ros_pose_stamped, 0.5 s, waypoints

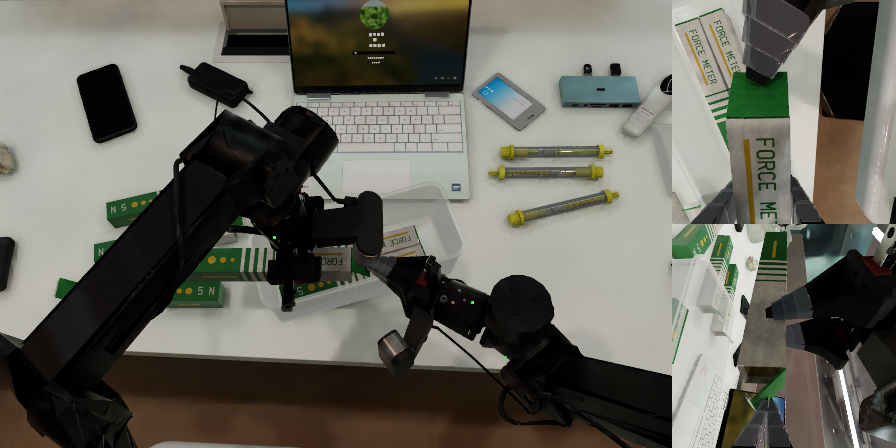R 286 18 177, 46 89 -2, 1 2 100, 0. L 287 98 180, -1 -17 -99, -100 -2 1, 32. Camera 3 4 850, 45 9 -89, 5 -100 -7
right_pose: {position: {x: 0.2859, y: 0.0185, z: 0.1766}, orientation: {x: 0.168, y: 0.695, z: 0.679, w: 0.167}}
right_gripper: {position: 0.0000}
left_pose: {position: {x: 0.2868, y: 0.0983, z: 0.1798}, orientation: {x: 0.713, y: -0.696, z: 0.056, w: 0.064}}
left_gripper: {position: 0.0319}

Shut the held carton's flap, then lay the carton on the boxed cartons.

right_pose: {position: {x: 0.2862, y: 0.0352, z: 0.1655}, orientation: {x: 0.167, y: 0.694, z: 0.680, w: 0.167}}
left_pose: {position: {x: 0.2859, y: 0.0969, z: 0.1799}, orientation: {x: 0.711, y: -0.698, z: 0.056, w: 0.064}}
left_gripper: {position: 0.0271}
